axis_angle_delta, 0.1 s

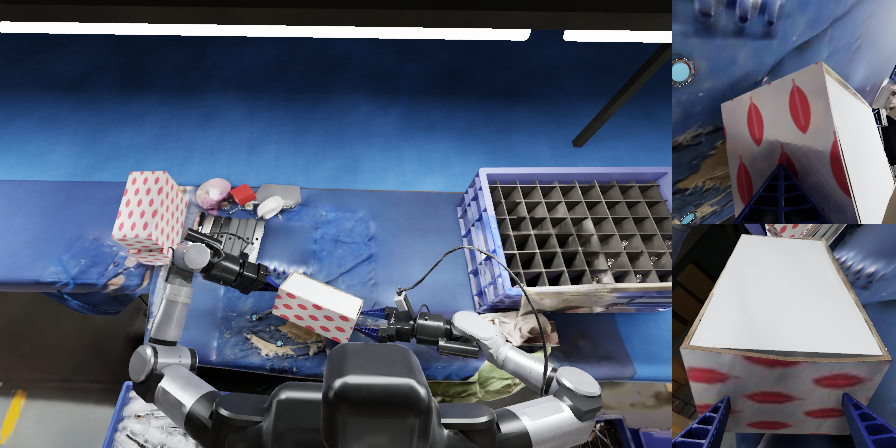R 272 -31 94, 18 97 -18, 72 -25 -65, 73. L 354 213 103, -5 -74 -67, 27 -65 71, 0. Camera 77 27 1132, 44 2 -90, 3 -100 -1

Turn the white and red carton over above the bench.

right position: -0.6 1.3 0.0; rotation: 0.61 0.72 -0.33 14.9; gripper: 7.2
left position: -1.2 0.1 -0.1; rotation: -0.04 0.79 0.62 17.1
